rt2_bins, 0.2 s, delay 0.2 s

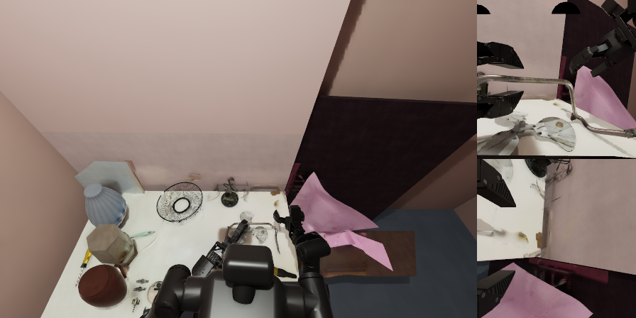R 483 -234 142, 81 12 -57, 15 -99 1, 108. L 393 -7 115, 86 -52 -3, -8 -8 -99, 43. Camera -97 23 1256, 65 2 -76, 6 -100 2

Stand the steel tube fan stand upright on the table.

0 128 128 128 128 128 128 0 129 128 130 128 127 128 255
